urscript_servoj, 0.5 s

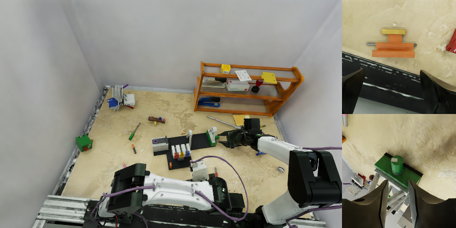R joints 8 97 50 -9 -15 82, 378 -190 55, 52 31 -80, -78 -20 -59, 31. L joints -87 116 94 -76 -29 -105, 79 -49 92, 48 16 -87, 30 -95 0, 88. Camera -83 53 819, 62 4 -79, 8 -100 2
servoj([0.1422, 1.6924, 0.8683, -0.1485, -0.2613, 1.4283]) # right
rq_move(164) # right
servoj([-1.5220, 2.0166, 1.6423, -1.3338, -0.5084, -1.8330]) # left
rq_move(1) # left

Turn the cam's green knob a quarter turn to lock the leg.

servoj([0.1616, 1.7844, 0.8859, -0.0597, -0.2451, 1.4502]) # right
rq_move(162) # right
rq_move(0) # left
